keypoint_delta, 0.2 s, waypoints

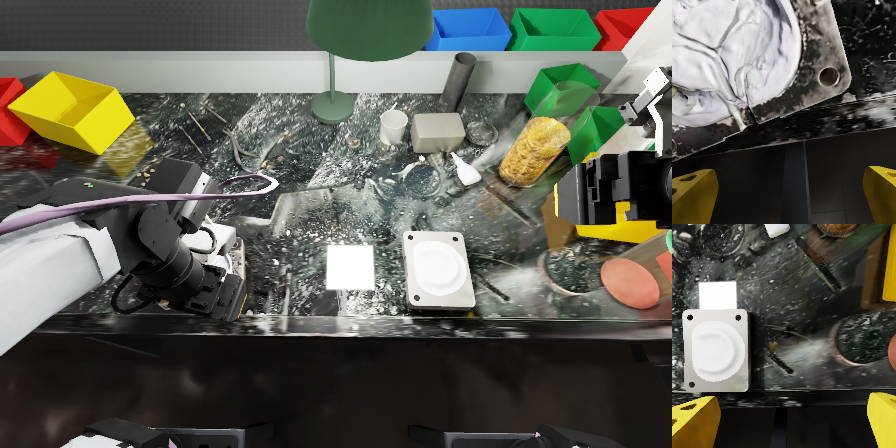R 298 299 198, 1 90 43, 100 0 -1, 75. L -204 472 141, -6 100 0, 98 5 -21, 76. Camera 559, -1 87 50, 100 1 0

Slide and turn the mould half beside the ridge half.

R499500501497500499506500497 L478507480517496539508506459
